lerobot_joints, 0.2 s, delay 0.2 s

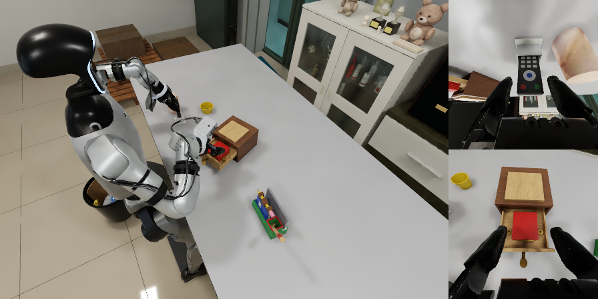R joints -26 -33 33 -31 98 54 -72, 293 -36 110, 72 27 -64, 37 -93 1, 67. L joints 1 76 -2 -16 97 -59 -7, 261 263 87, 49 -8 -87, 17 99 0, 54. Camera 63 -555 719, 31 59 -74, 89 -46 0
{"right_j1.pos": -26.4, "right_j2.pos": -33.3, "right_j3.pos": 32.8, "right_j4.pos": -30.8, "right_j5.pos": 97.7, "right_j6.pos": 53.9, "right_j7.pos": -72.0, "right_grip.pos": 86, "left_j1.pos": 0.7, "left_j2.pos": 76.2, "left_j3.pos": -2.1, "left_j4.pos": -16.4, "left_j5.pos": 96.8, "left_j6.pos": -59.1, "left_j7.pos": -6.7, "left_grip.pos": 69}

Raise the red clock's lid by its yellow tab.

{"right_j1.pos": -25.8, "right_j2.pos": -32.6, "right_j3.pos": 33.6, "right_j4.pos": -30.0, "right_j5.pos": 94.8, "right_j6.pos": 53.7, "right_j7.pos": -70.4, "right_grip.pos": 87, "left_j1.pos": 0.7, "left_j2.pos": 76.3, "left_j3.pos": -2.1, "left_j4.pos": -16.4, "left_j5.pos": 97.0, "left_j6.pos": -58.9, "left_j7.pos": -6.5, "left_grip.pos": 70}
